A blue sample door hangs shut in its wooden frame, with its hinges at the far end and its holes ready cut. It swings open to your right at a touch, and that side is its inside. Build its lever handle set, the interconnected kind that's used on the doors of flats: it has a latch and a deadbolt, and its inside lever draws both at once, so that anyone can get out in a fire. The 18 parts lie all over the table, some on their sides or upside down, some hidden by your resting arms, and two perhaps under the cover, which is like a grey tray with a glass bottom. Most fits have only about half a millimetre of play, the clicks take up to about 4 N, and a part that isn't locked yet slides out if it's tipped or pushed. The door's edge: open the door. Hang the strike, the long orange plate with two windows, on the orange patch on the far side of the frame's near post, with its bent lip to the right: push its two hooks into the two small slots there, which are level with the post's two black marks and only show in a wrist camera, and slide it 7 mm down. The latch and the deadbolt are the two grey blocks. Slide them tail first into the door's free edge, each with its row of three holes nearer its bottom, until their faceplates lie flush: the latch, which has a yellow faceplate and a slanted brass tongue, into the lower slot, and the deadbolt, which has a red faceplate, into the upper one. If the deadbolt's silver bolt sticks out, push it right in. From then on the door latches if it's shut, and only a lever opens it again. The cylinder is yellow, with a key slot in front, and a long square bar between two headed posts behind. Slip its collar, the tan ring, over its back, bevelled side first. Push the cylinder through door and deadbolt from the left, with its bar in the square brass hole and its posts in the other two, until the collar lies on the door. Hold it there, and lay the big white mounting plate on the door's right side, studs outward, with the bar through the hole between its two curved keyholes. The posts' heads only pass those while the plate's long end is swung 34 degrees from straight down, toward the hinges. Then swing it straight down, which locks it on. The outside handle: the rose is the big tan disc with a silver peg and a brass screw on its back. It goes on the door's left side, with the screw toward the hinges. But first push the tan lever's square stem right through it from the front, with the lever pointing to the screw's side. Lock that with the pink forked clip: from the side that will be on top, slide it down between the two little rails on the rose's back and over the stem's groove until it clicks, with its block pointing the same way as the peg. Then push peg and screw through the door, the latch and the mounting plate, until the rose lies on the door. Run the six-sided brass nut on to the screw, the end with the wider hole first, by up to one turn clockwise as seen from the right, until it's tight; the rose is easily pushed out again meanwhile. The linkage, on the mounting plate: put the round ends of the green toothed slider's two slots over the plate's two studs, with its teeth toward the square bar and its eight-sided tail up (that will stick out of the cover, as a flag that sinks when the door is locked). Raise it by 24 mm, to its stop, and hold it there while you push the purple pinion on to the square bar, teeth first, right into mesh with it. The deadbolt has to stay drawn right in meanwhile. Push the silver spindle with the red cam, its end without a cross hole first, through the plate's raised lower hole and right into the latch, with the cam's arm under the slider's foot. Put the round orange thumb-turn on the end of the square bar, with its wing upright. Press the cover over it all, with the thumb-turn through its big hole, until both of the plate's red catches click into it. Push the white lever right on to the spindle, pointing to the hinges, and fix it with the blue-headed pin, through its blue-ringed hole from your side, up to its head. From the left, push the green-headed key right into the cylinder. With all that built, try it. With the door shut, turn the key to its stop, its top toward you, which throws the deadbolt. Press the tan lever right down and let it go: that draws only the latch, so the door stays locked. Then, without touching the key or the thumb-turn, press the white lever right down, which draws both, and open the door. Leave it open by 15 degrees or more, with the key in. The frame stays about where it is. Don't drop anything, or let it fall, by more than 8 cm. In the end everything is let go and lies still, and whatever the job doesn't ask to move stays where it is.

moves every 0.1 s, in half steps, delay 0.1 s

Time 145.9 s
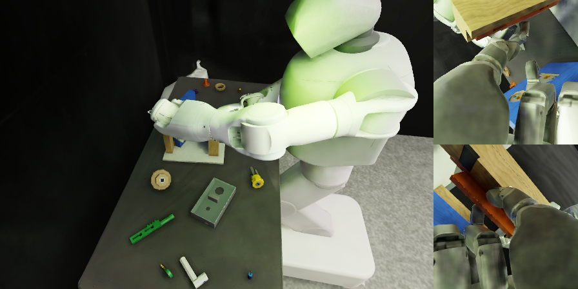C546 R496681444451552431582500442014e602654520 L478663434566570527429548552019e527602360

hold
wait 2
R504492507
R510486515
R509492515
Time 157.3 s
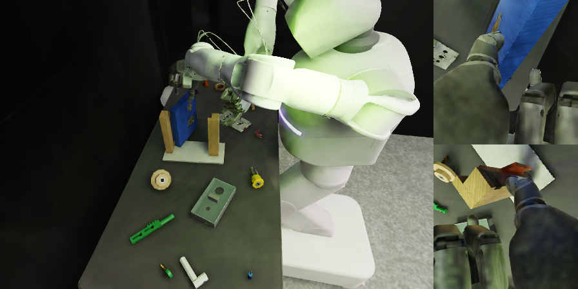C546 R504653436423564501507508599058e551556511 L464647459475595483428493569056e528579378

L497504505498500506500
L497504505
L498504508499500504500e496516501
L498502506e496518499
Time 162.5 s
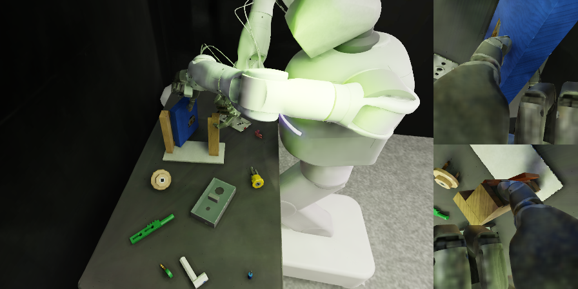C546 R497657436423563501508509599041e548554501 L465657459470594484434491574039e526587376

L510498484500514500500
L509500482499514502500
L512500478500518500500
L510500480500514500500
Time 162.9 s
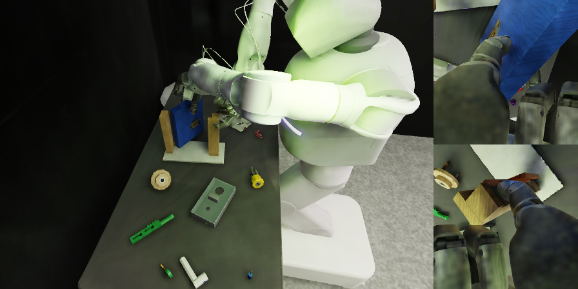C546 R497657436423563501508509599041e548554501 L467657456468594487442491581039e527585371

L508498479499514502500
L508498477500516500500
L505498481500514500500
L503500480500514500500
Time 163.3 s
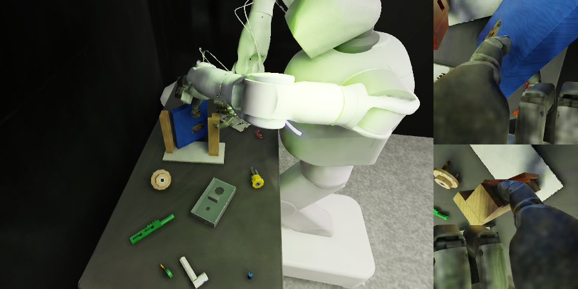C546 R497657436423563501508509599041e548554501 L469657451467594491452492588039e527583365

L503500480500514500500
L503500480500512500500
L502498486499508502500
L499498487499508502500
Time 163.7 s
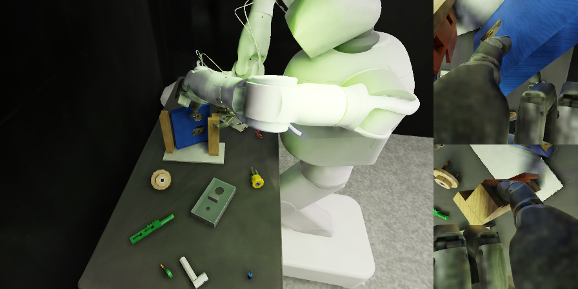C546 R497657436423563501508509599041e548554501 L470657447466594494460492591039e528582361

L500500485500510500500
L500500485500510500500
L498500485500508500500
L499498489500508500500
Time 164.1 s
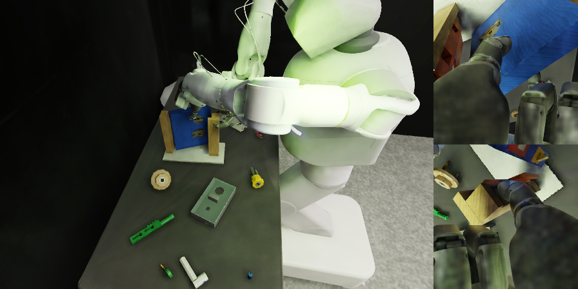C546 R497657436423563501508509599041e548554501 L470657444466594496467492594039e528582359

L499498489499508502500
L498498491499506502500
L496500491500506500500
L498500491
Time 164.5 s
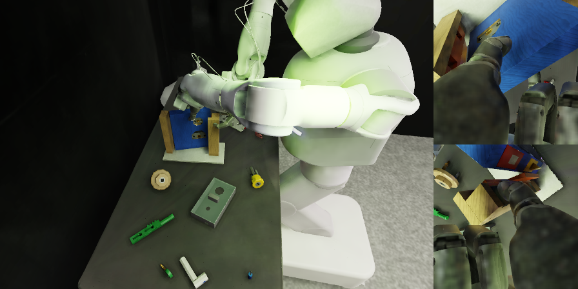C546 R497657436423563501508509599041e548554501 L470657442465594498472492596039e529581358

L500500494500504500500
L499500496
L498500493500504500500
L496500491500506500500
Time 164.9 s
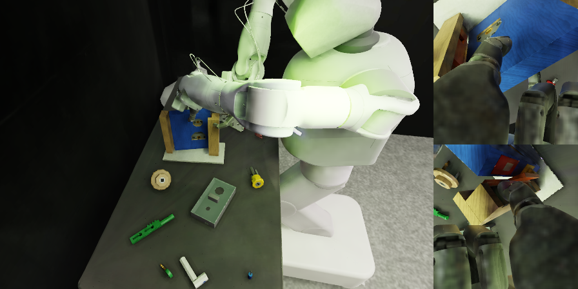C546 R497657436423563501508509599041e548554501 L470657441466594499474492596039e529582357

L496500493499506502500
L498500493
L498500493500504500500
L496500491
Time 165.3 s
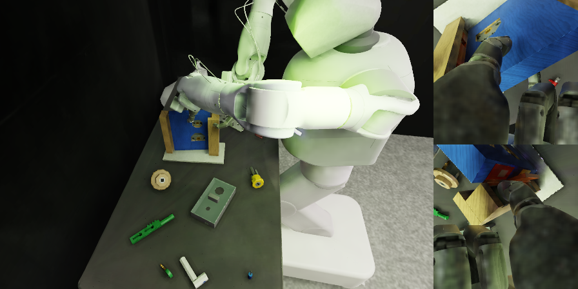C546 R497657436423563501508509599041e548554501 L470657440465594501478491597039e529582356

L496500491500504500500
L496500491499506502500e501486504
L496500493e502484507
L497500497
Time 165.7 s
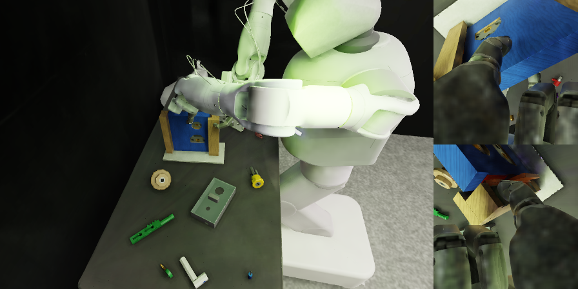C546 R497657436423563501508509599041e548554501 L469657438465594502481491598039e529581356

hold
hold
hold
L500498500500500500517
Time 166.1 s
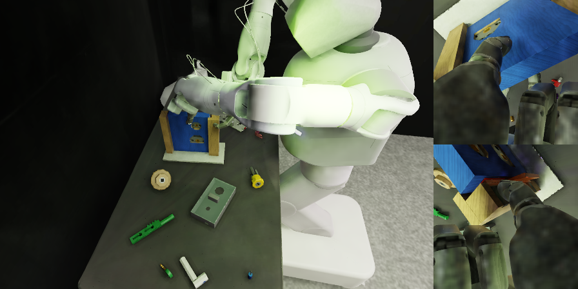C546 R497657436423563501508509599041e548554501 L469657438465594502481491598039e529580357

L500498500500500500517
L500500500500500500509
hold
hold
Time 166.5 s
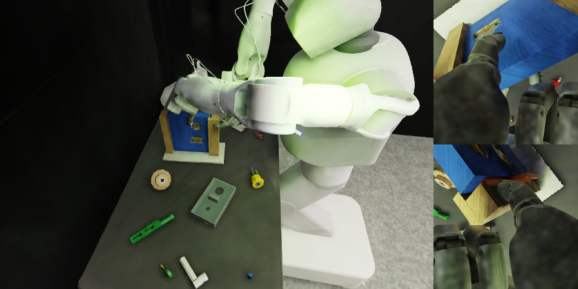C546 R497657436423563501508509599041e548554501 L469657438465594502481491598053e529580357

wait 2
L500488500
L500476500
L500472500
L500472500
L500472500
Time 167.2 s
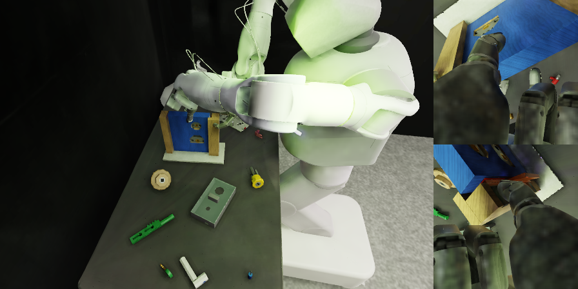C546 R497657436423563501508509599041e548554501 L469652438465594502481491598053e530578356

L500472500
L500484500e505480505
L500496500e502486507
hold
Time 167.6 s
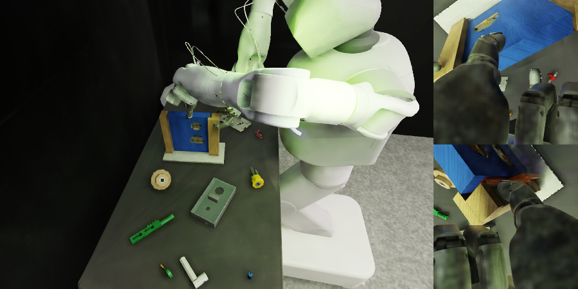C546 R497657436423563501508509599041e548554501 L469648438465594502481491598053e531575356

hold
hold
R500500500500500500520
R500500500500500500520
R500500500500500500518
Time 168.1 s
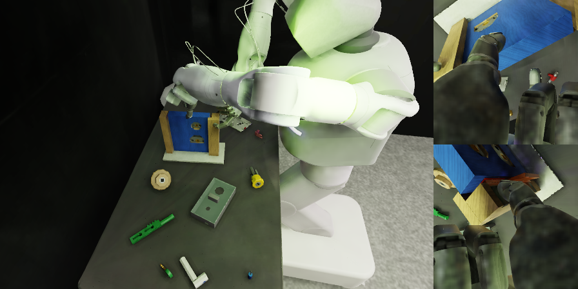C546 R497657436423563501508509599047e548554501 L469648438465594502481491598053e531574357

hold
hold
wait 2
R510494501
R518486501
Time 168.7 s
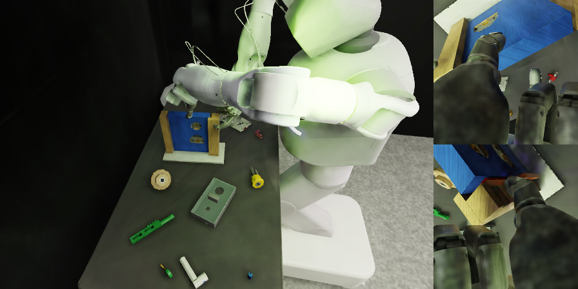C546 R498657436423563501508509599056e548554501 L469648438465594502481491598053e531574357

R520482501
R521482499
R521482499
R521482499
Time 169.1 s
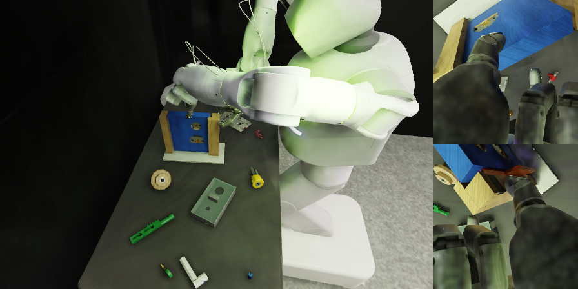C546 R502654436423563501508509599056e551551503 L469648438465594502481491598053e531574357

R510490501
hold
hold
hold
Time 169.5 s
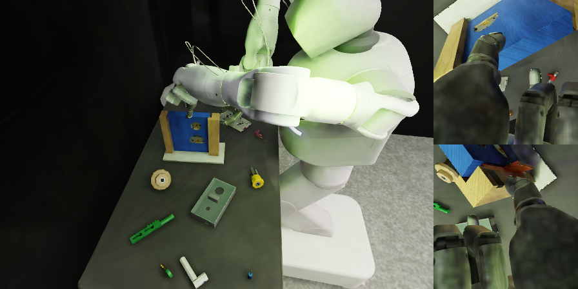C546 R504652436422563501508509599056e553550504 L469648438465594502481491598053e531574356

hold
R509492504498500499524 L505488497502498499509
R516484510496502499524 L510478494502498499509
R515482512496504499513 L508476492502496499505
R508486519495504497500 L513486491504494499500
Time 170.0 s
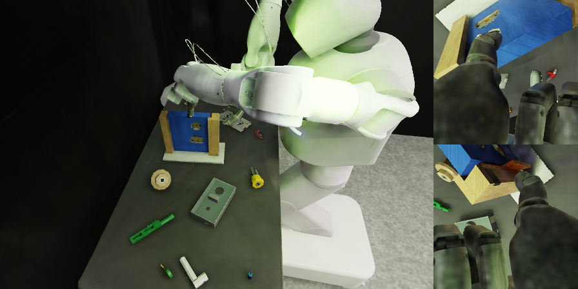C546 R506650438423564500509511599078e555549506 L470645437466594502480490598061e532573354

R499490527495506497500 L515496490506492500500
R497492528494506498500 L518498488509492498500
R497492526492506498500e518512542 L518498486509494498500
R497492526492506498500e519514544 L518498486507492498500e511488480
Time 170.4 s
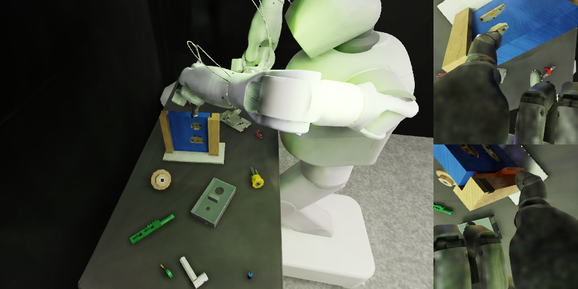C546 R506648443424565501514515598079e559548511 L474644435466594506476485596062e534572349

R497492526493508496500 L518498488507492498500e513486483
R498494516494504498500 L510498492
R498496516494504498500 L511500490504496499500
R498494524494506498500 L515500490507494498500
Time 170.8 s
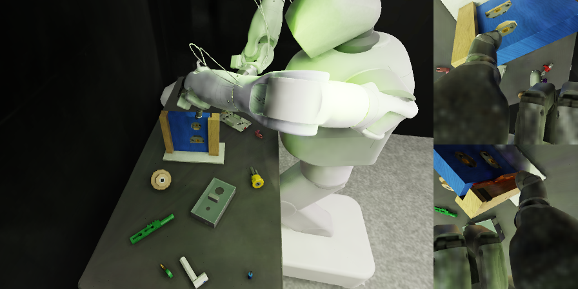C546 R506646447426567501518519596079e563550518 L477644433467594508471482594062e536570345

R497492528495506497500 L518500488507492498500
R497492526493506496500 L518500488507492498500
R495492526492506498500e524514535 L518500486507492498500
R497492526492506498500e526516534 L518500486507492498500
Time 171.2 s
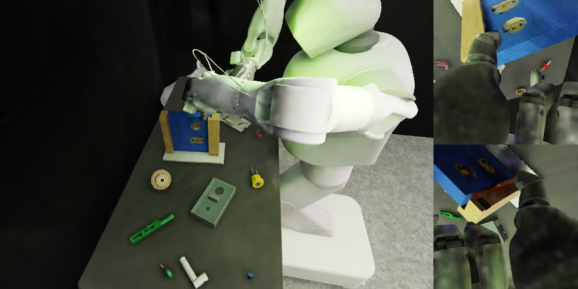C546 R505645453427569501523523595079e567551523 L481644431468594511466477591062e538571341

R497492526492506498500 L516500488507492498500
R497494518494504498500 L511500490504496499500
R497496518494506498500 L511502490505496497500
R498496524495506497500 L515504490507492496500
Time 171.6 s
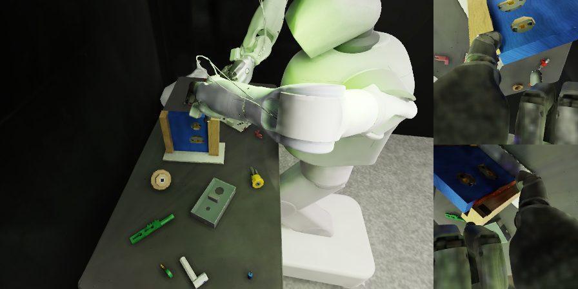C546 R504644458428570500527528592079e572553529 L484644429469594514462474589062e540571336

R499494529493506496500 L518506488507492496500
R497494528492508498500 L518506486507492498500
R497496526492508498500 L518504486507492498500
R497496526493508496500 L518504486507492496500
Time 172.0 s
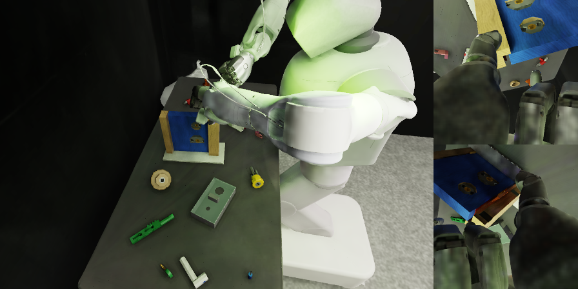C546 R504643464430571500532531589079e577554533 L488645427470594517456470585062e543573332

R498494524493506496500 L515504490507492498500
R498496524492506498500e525518523 L515506490507492498500
R497498526493508496500e525520523 L516508488507492496500
R497500528493510496500 L518508486508492494500
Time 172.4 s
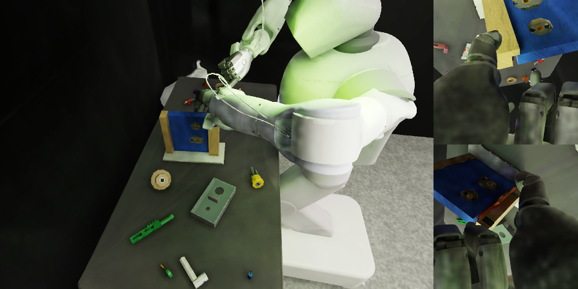C546 R504642469432573500538535586079e582557537 L491646424471593521451467581062e546575327

R497500528493510496500 L518508486508492494500
R499500527493508496500 L518510486507492496500
R499498527492508498500 L518510486507490496500
R497498518494506498500e551608557 L511506490503494497500
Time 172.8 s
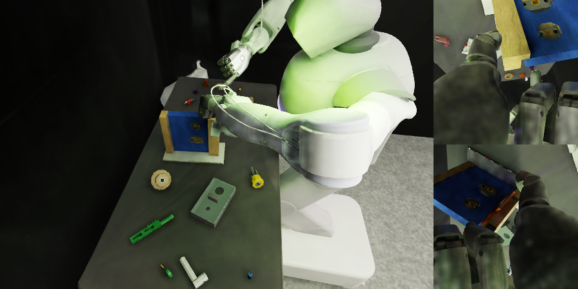C546 R503642475434575501544538581079e588564542 L495647422473593524445464576062e549577323

R497498518492508498500e546604537 L511506490505496497500
R500502525493508496500 L518510488507492496500
R499504527491510496500 L518512486508490494500
R497502526492510498500 L518512486508492494500
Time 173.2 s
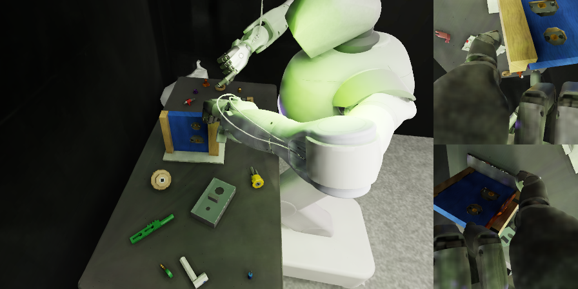C546 R503643480436577500550541577079e598587551 L498649419474593527440463571062e551579320

R497502528492510498500 L518512486507492496500
R497502526493508496500 L516510488505492495500
R500502525493508496500 L516510488506492493500
R499504527493510496500e521518497 L518512486508490494500
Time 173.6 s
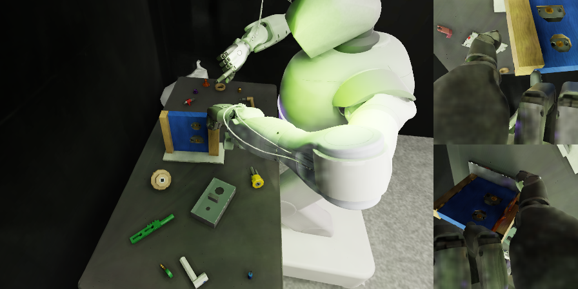C546 R503643485438579500555543571079e605602552 L501651417476592530435462565062e555582316

R499506529491510496500e517500498 L520514487508490494500
R501508527493508496500 L518514486508490494500
R501508527493510496500 L518512486507490496500
R500506523493510496500 L516510488507492496500
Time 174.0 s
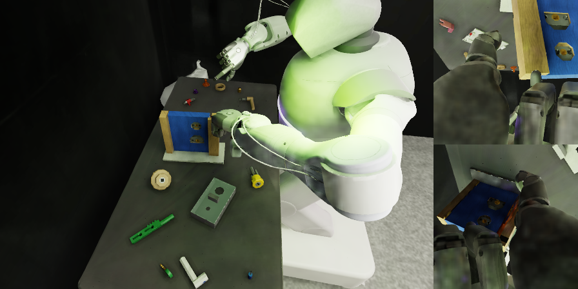C546 R503644490440580500560545565079e609605551 L505654414478592533429461559062e558584313

R500506523493508496500e510490501 L516512488507492496500
R500506525493508496500e510482503 L516514488506492493500
R502512525493510494500 L518514486506492493500
R501508527493510494500 L518514486508490494500
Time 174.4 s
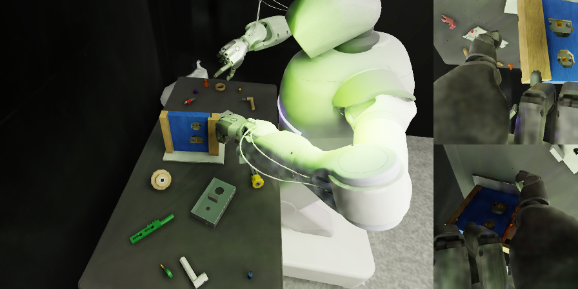C546 R503646496443582500567547558079e612606551 L509656412479591537424461552062e562588310

R501508527493510494500 L518514486508490494500
R501506521493508496500 L515512490505492495500
R501506521493508496500e508490500 L513512489505492495500
R500508525493510496500e508486500 L516514488508492494500
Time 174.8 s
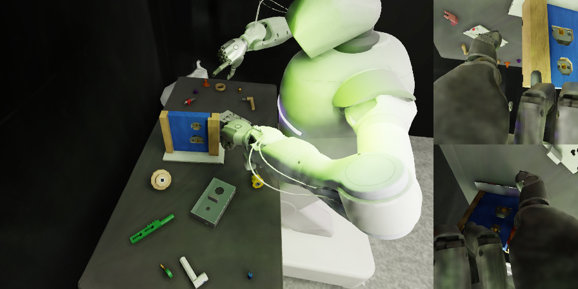C546 R503647501446584499572547551079e615608550 L512659409480589540419462545062e566590308

R499512527493510496500 L518516486508490494500
R499508527493510496500 L518516486508490494500
R502508525493510496500 L518516486508490494500
R501508521495508497500 L513512489505494495500
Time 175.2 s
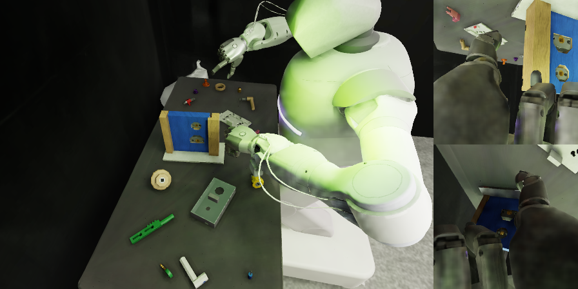C546 R503649507448585498577548543079e616607550 L516662406481588544414463537062e570593306

R501508521495508497500e504490501 L513514489505494495500
R502510523493510494500e504488501 L518516488505490495500
R502512525493510494500 L518518486506490493500
R499510527493510496500 L518518486508490494500
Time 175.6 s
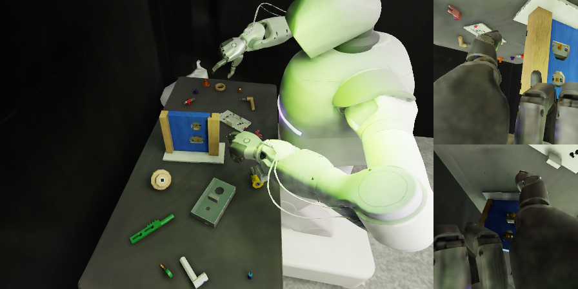C546 R503650511451587498581547537079e618606550 L519665404481587546412465531062e573595305

R499510527491510496500 L518518486508490494500
R501508519495508497500 L513512491505494495500
R501508519495508497500 L511514490503492495500
R502510523493510496500 L516518488506490493500
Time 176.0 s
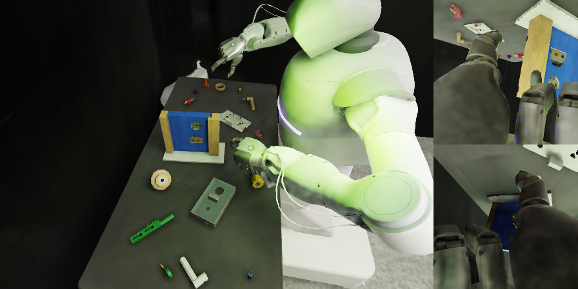C546 R503653517453588497584546528079e619607549 L522668401482585549408468522062e577597303

R502512525493512496500e502490501 L518520486506490491500
R502512525493512494500e499488502 L516520486506490493500
R500514525493510494500 L516520488506490493500
R499508518495508497500 L513514491505494495500
